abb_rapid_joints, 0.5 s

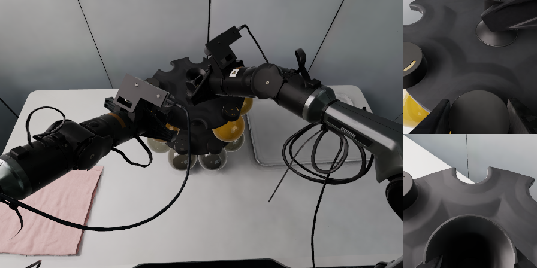R joints 31 106 -82 32 20 -38, 439 5 251, 59 57 -56, 69 -72 0, 37. L joints -31 80 -49 4 5 -2, 354 90 246, 72 -44 -54, -54 -84 -2, 40. Camera 1 16 687, 55 -3 -84, -3 -100 2
T_ROB_R: MoveAbsJ [31.4,105.9,-82.3,31.7,19.7,-37.6], vmax, fine, tool0;
T_ROB_R: g_MoveTo 37.4;
T_ROB_L: MoveAbsJ [-31.1,80.4,-48.6,3.6,5.5,-1.9], vmax, fine, tool0;
T_ROB_L: g_MoveTo 40.3;

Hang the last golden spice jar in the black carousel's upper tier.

T_ROB_R: g_MoveTo 35.2;
T_ROB_L: MoveAbsJ [-31.5,82.0,-49.5,6.0,4.7,-4.4], vmax, fine, tool0;
T_ROB_L: g_MoveTo 34.7;
